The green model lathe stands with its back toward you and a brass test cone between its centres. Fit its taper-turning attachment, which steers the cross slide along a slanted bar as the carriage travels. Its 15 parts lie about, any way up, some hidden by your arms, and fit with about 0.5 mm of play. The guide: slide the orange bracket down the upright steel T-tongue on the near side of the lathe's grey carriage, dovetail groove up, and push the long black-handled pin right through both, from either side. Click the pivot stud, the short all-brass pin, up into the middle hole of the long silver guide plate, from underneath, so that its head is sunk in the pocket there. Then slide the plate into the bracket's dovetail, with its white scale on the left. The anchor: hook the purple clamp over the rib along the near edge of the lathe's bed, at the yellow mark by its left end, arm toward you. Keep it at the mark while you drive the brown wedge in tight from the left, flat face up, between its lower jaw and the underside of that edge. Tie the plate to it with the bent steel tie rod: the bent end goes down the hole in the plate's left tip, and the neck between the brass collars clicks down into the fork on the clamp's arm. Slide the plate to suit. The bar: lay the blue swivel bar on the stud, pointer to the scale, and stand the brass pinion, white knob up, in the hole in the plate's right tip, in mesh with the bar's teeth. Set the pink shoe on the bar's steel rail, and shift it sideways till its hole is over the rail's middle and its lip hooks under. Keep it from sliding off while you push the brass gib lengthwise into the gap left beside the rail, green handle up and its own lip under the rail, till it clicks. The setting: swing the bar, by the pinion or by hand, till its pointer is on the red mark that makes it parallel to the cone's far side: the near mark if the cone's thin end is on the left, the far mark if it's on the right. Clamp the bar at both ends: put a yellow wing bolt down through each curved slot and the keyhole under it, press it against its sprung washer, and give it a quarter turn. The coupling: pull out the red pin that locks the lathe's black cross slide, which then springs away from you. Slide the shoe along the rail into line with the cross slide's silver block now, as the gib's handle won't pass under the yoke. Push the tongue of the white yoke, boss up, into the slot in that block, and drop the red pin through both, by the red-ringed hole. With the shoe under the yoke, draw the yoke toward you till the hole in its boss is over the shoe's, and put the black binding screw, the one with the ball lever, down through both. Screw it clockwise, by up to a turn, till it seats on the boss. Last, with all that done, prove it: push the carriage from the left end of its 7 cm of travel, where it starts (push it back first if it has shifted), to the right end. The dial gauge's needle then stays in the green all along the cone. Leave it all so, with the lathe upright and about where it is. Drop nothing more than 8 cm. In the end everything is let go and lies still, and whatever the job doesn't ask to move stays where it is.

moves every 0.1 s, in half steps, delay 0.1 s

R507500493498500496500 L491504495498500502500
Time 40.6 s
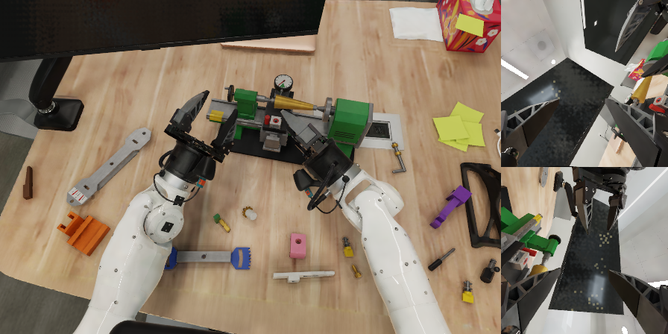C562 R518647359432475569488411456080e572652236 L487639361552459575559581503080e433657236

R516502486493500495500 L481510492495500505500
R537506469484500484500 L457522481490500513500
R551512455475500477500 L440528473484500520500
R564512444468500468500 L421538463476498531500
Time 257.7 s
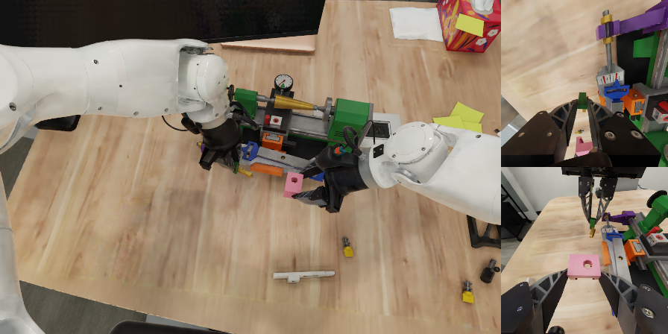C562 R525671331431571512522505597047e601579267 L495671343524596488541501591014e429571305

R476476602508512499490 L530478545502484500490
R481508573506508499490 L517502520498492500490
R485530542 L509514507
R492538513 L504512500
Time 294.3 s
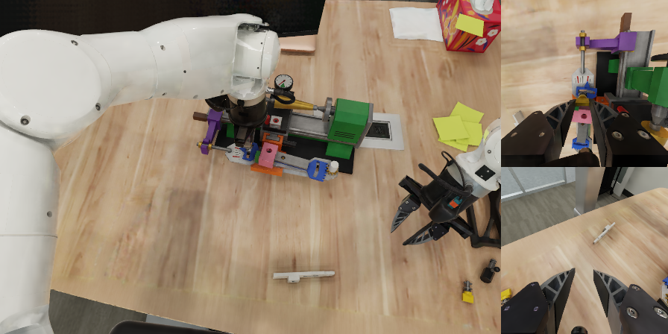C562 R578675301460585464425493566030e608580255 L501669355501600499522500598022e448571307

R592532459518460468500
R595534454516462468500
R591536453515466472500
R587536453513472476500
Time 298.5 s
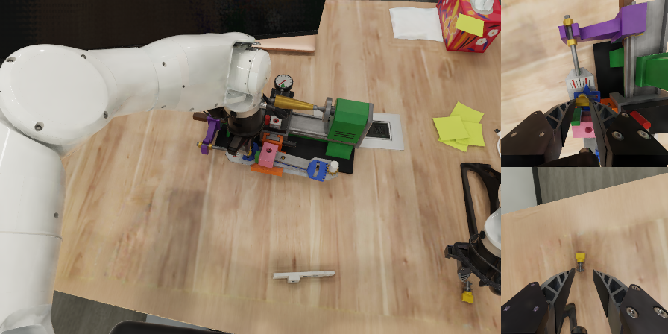C562 R615689284513596476405519526030e615587230 L500678355506600498541499591022e447577308

L500500498500536500500
L500500498500536500500
L500500498500536500500
L500500498500536500500
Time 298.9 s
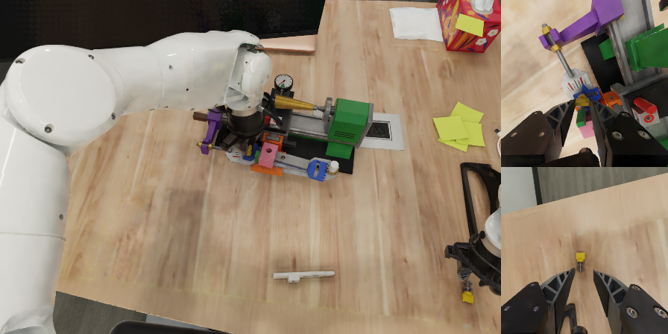C562 R615689284513596476405519526030e615587230 L500678355506600496564499577022e449577308

L500502498500538500500
L500502498500538500500
L500504498500536500500
L500504498500536500500
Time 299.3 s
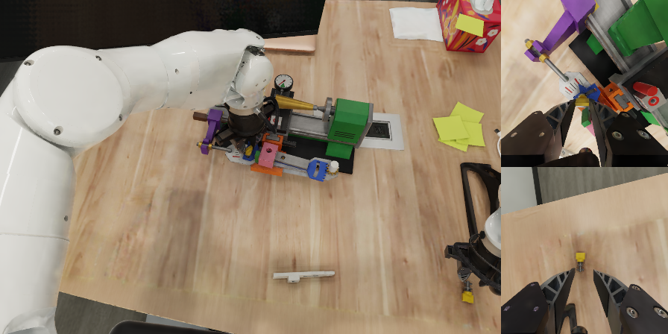C562 R615689284513596476405519526030e615587230 L500678355505600495583499555022e451577308

L500504498500536500500
L500504498500536500500
L500504498500536500500
L500504498500536500500
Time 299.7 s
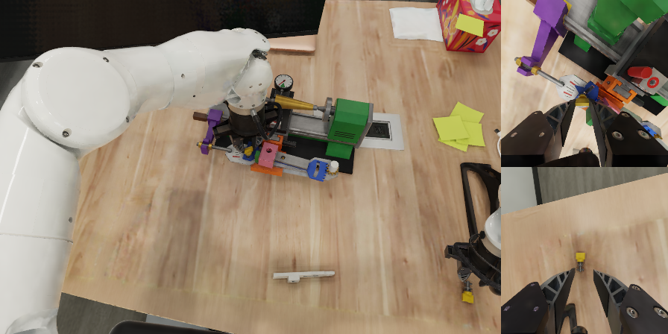C562 R615689284513596476405519526030e615587230 L500678355503600494595499531022e452577308

L500504500500536500500
L500504500500536500500
L500502498500536500500
L500502498500536500500
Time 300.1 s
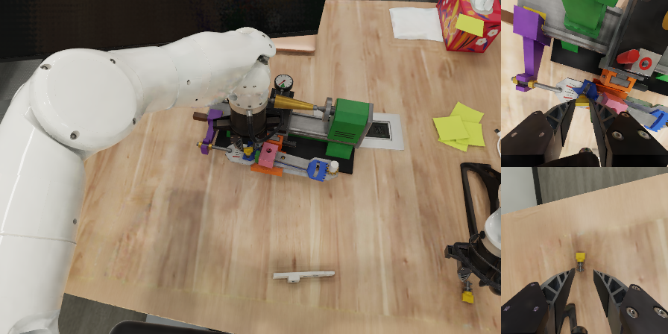C562 R615689284513596476405519526030e615587230 L500678355501600494600499503022e454577308

L500500498500526500500
L500500498500516500500
L500500500500508500500e514490496
Le514490496
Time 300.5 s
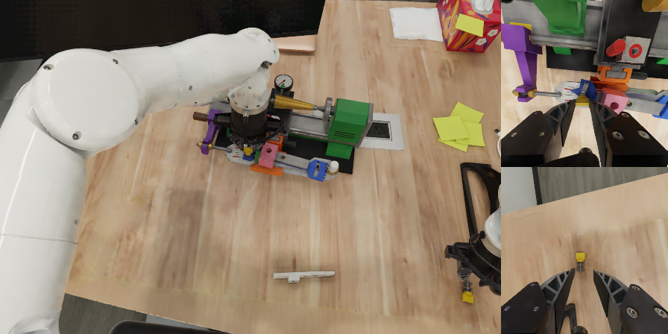C562 R615689284513596476405519526030e615587230 L500678355500600494599499486022e455577308

hold
L500502498
L500500500
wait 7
L500498500500500500514
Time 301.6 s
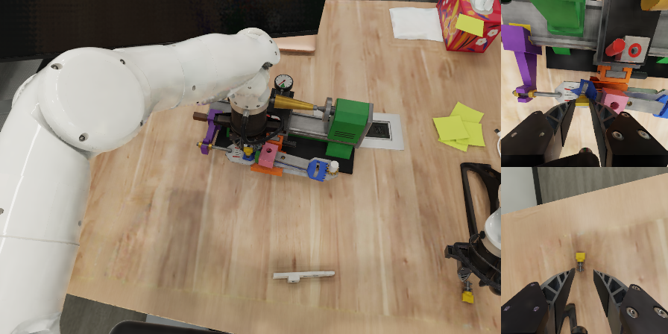C562 R615689284513596476405519526030e615587230 L500678355500600494599499486022e456576307

L500494500500500500506
L500486500
L500480500e509476495
L500464502e509466491
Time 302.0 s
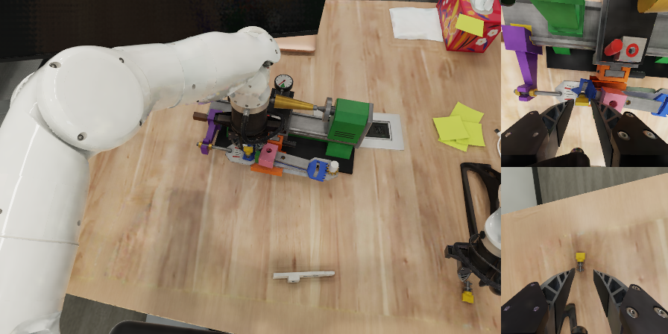C562 R615689284513596476405519526030e615587230 L500676354500600493599499486028e456574307

L497450504
L497454504
L498466502
L500482500
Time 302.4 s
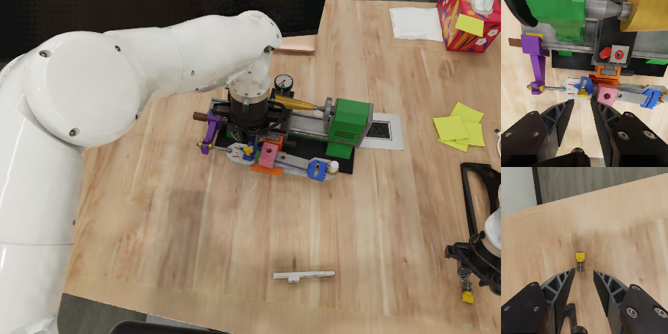C562 R615689284513596476405519526030e615587230 L500669355500600494599499486028e457569306

L500492500
hold
hold
hold
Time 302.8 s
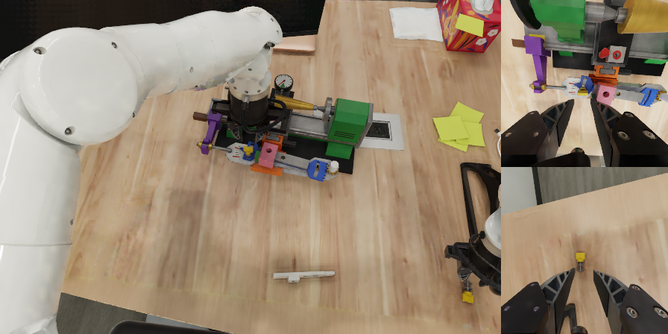C562 R615689284513596476405519526030e615587230 L500667355500600494599499486028e457567305

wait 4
R505508495
R511514493
R516526484
R518532482
R514524484
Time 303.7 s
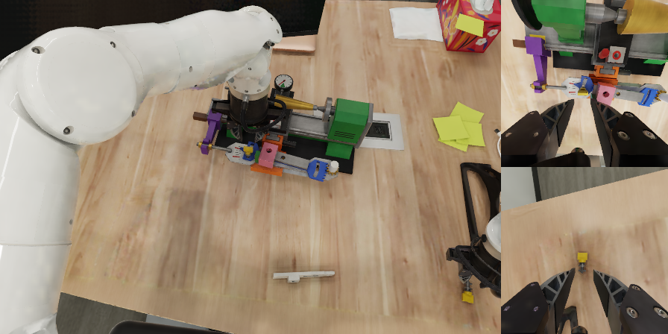C562 R618692283513596477405519525030e615587230 L500667355500600494599499486028e456567305

R509522489
R503524494
R503524492
R501518494
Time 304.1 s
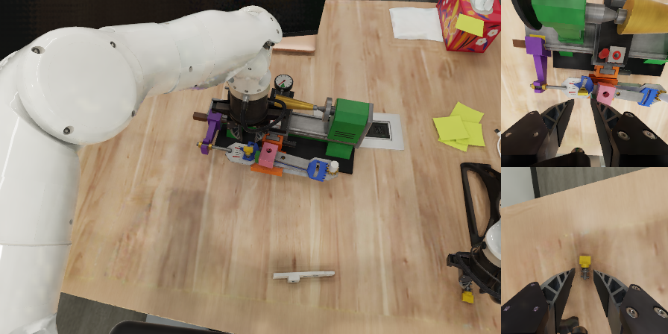C562 R619696281513596477405519526030e615588231 L500667355500600494599499486028e456567305

R501514496
R502516498
R501518496
R500512496e498490516
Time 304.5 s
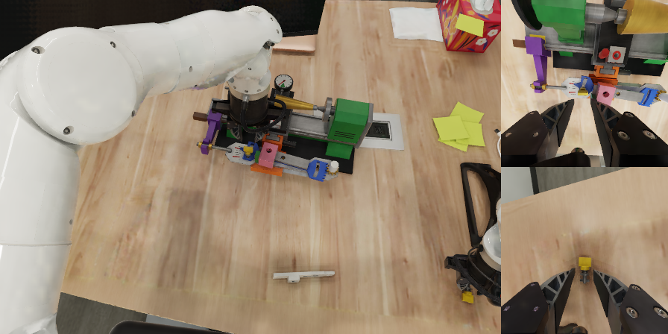C562 R619699281513596477405519526030e615588233 L500667355500600494599499486028e456567305

R500508496e498488516
R504500514
R504498514502498498479
R502500504500498498479
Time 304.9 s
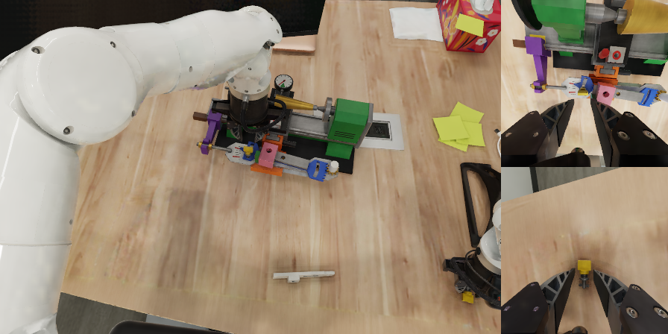C562 R619701280513596476405519526026e614587235 L500667355500600494599499486028e456567305

R500500500500498500489
R500500500500498500494
R500500500500500500494
R500502500500500500494
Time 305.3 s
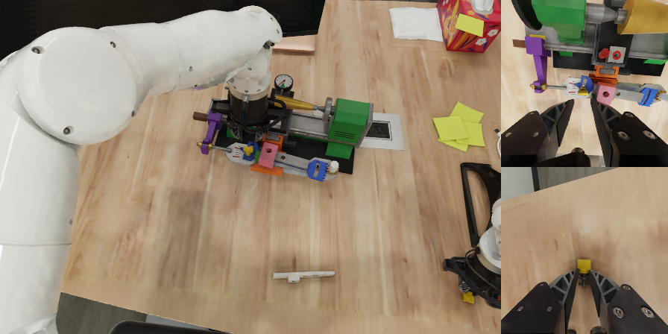C562 R619701280513596476405519525016e614587235 L500667355500600494599499486028e456567305

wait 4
R496492502 L500496498498496500500
R491484507 L501492494498490498500
R474466517500502502490 L501484488495476495500
R463452525500504504490 L500478482491464493500
R438450538501510512490 L498472480487452494500
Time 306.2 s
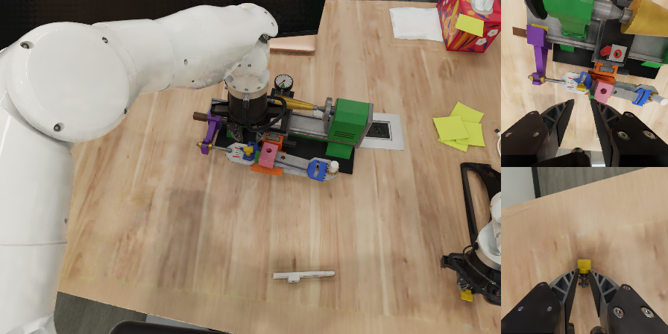C562 R616697281512596475405519526016e614586235 L500665352504599490600496499028e454565305

R421454544498518520490 L499472478485444492500
R415458549497522525490 L498472480485440492500e450490500
R420460550497526527490 L500474480485440490500e443492499
R421460546495530529490 L505474477482440488500
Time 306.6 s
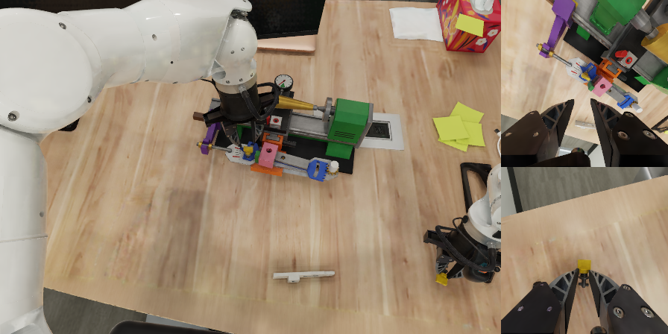C562 R599688288492596472408504540016e613583240 L500659348515597484591493540028e447562305

R423462544494530531490 L502476480483440490500
R424464541494532531490 L500476482485442490504
R426466539494532533490 L500478484485442490500
R430470535494532533490 L500478484485440490500
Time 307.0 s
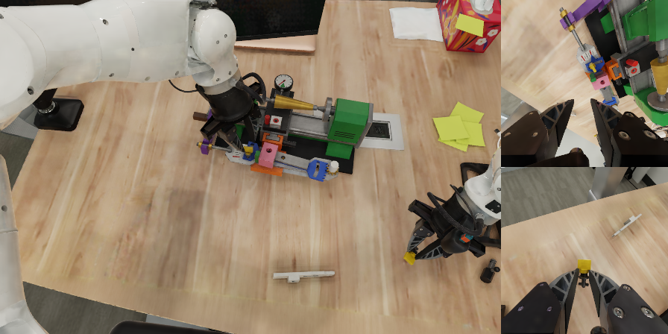C562 R582680297463589473422486561016e611580247 L501654344531593482564494576030e436560303

R427472533492534533490 L500478482485440490500e431496482
R429474531492534533490 L500476482483440490500e427500479
R431474531492534533490 L502476482482442488500
R429474529492534535490 L500478482485442490500
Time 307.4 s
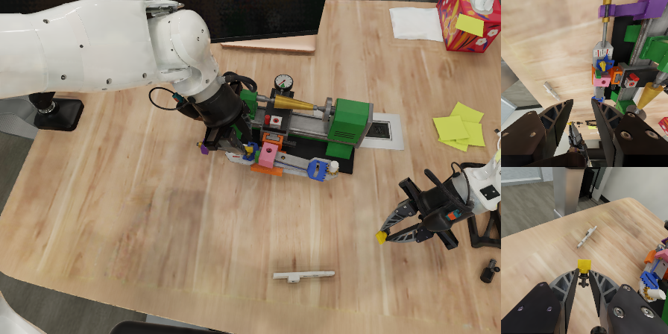C562 R567673304436575483446472579016e610580249 L501650341545589488524501597031e422558299

R429474529492534535490e507530489 L498478480485440490500
R427474527492534535490e508534485 L499476478485442490500
R428478521490534537490 L499476478483442490500
R424476523490534535490 L499476478483442490500e434528468
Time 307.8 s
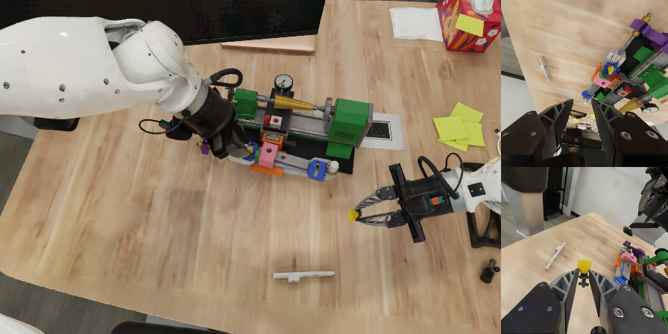C562 R551666312416555499476465590016e611584248 L501645338554584500480512597031e409559293

R423472528490534535490 L497476476485442490500e437532465
R419468528490532535490 L499474472484446488500
R417470528492532535490e501530496 L498476470485448490500
R411468529492530533490e498532500 L499474478489458493500
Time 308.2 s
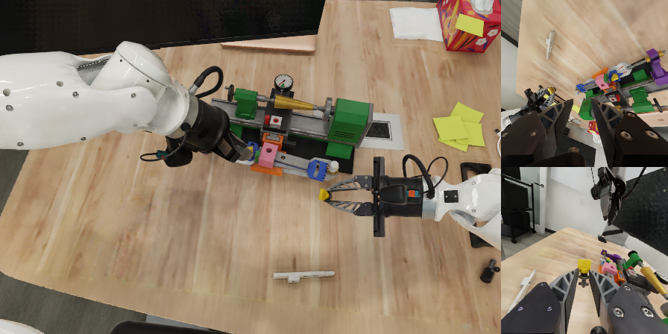C562 R535659320407532519508467594016e611588248 L500640334557581515443526578031e398563286

R412474525490528531490 L499478476491468495500
R412474525491522527490 L498484486494478497500
R410472525495518523490 L499490488496488499500
R420482522496510515490 L498494496e494510497
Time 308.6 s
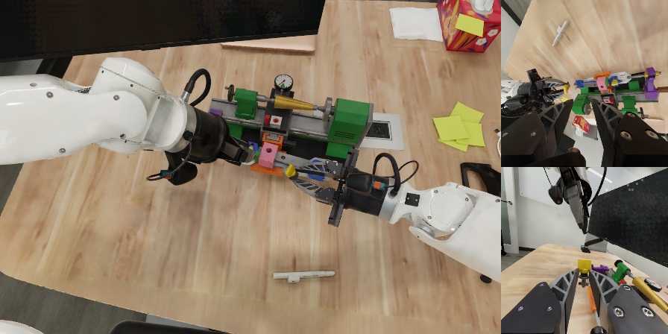C562 R519652327408514538534476591016e610592251 L500636330556580522429533562031e395563282

R431494516497504508490 Le494510499
R453500512
R466504504 L500504500
R484504502 L500504500
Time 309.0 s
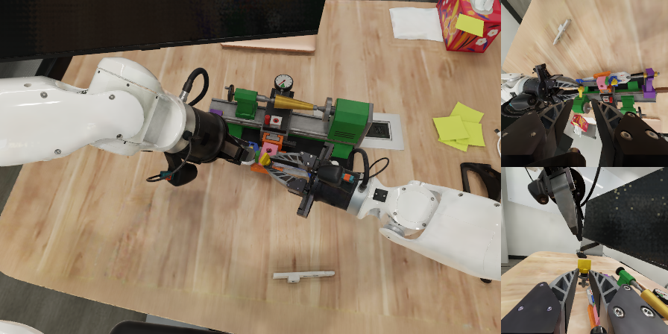C562 R508650331409509541539479590016e607594257 L500635330556580523428533561031e394563282

R494502501e500510498
hold
R502504498
R502504498
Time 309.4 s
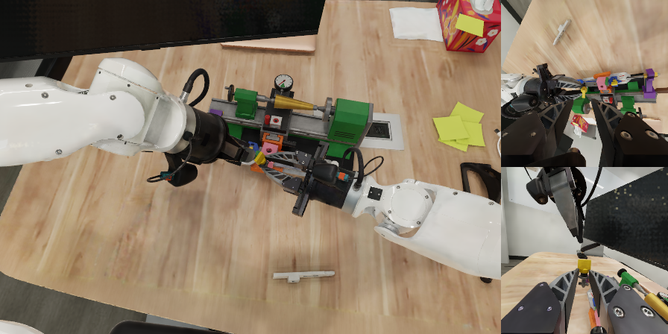C562 R506650331409509541538479590016e606595258 L500636330556580523428533561031e394563282

hold
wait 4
L506510501502500500500
L513520504504500501500
L517528504502502504492
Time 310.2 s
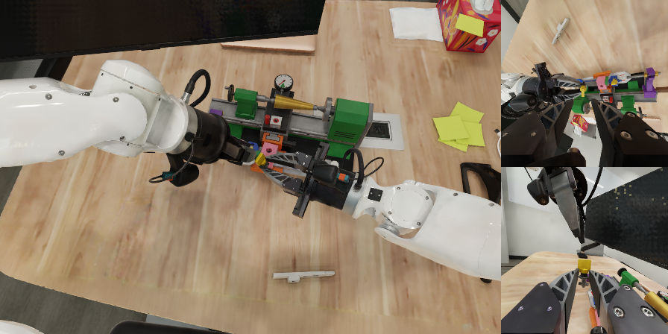C562 R506650331409509541538479590016e607595258 L501637330556580524428532561031e395564283

L517530504502502502492
L515526504500500500495
L510520501
L508514503
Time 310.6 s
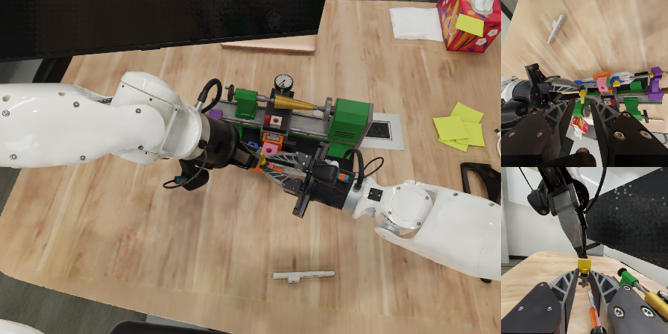C562 R506650331409509541538479590016e607595258 L504642331555580525428530562024e399564287

L508512503
L508512503
L508512503
L506508501
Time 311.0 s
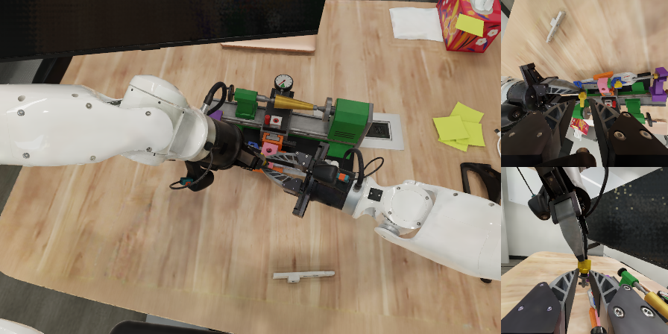C562 R506650331409509541538479590016e607595258 L505645332555580524428531562024e401565289

L504506501
L506506503
L504504501502500500476
L502502500502500500476
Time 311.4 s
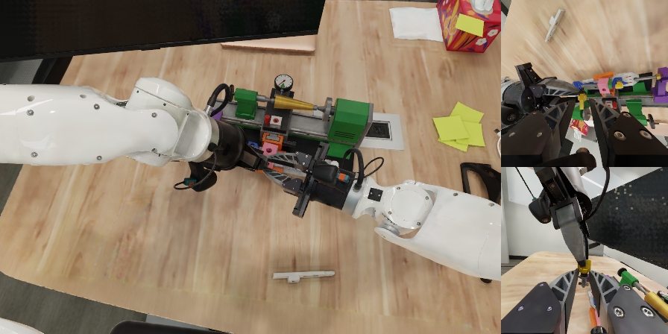C562 R506650331409509541538479590016e607595258 L506646333555580525428530562018e402565290

L500500498500500500489
L500502498500500500495
L500502498500500500495
L500502498500500500495
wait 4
R500500500500500500514
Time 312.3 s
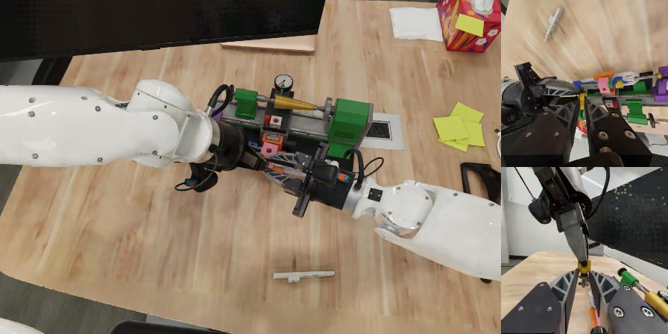C562 R506650331409509541538479590016e607596258 L507646332555580525428530562006e402565290

R500500500500500500510
R500500500500500500506
L500496502
L500496502
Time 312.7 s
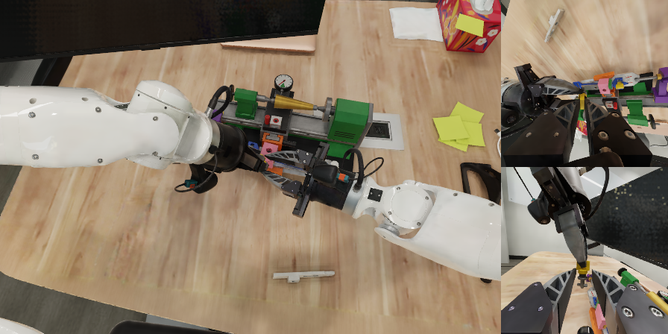C562 R506650331409509541538479590026e607595257 L506646332555580525428530562006e402565290

L500498502
R508500497
R515498494
R523498489
R525496489
R525498491
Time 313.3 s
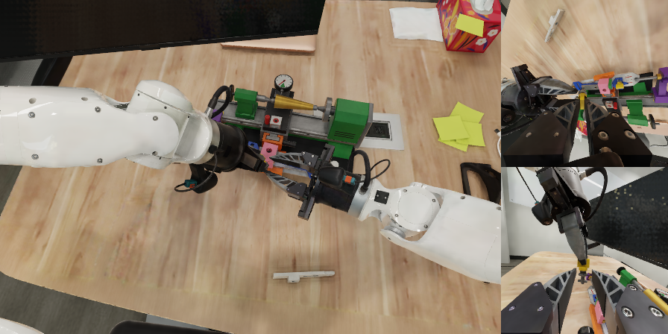C562 R509650330409509541538479590025e608595255 L506646332555580525428530562006e402565290

R521498493
R515498494
R513498494
R513498494
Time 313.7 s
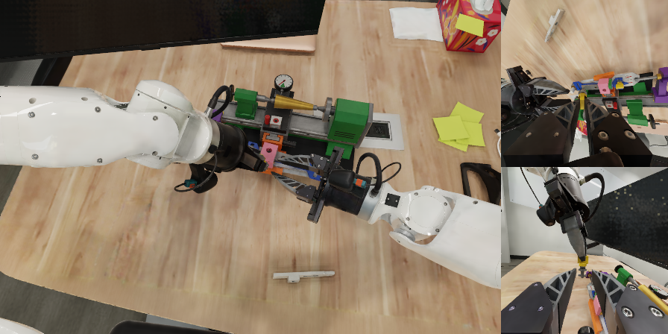C562 R513650328409509541538479590025e609594252 L506646332555580525428530562006e402565290

R515498494
R511498495
R506500497
hold
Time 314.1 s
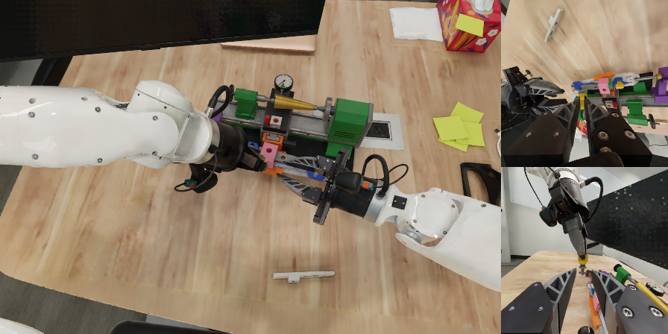C562 R515649327409509541539479590025e610594250 L506646332555580525428530562006e402565290

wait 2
R503508492498498496500 L509504505498498502495
R506514485497496492500 L517506508499496504495
R516528468494494485500 L538518513497492510495
R523540455491492477500 L553528520494486515495
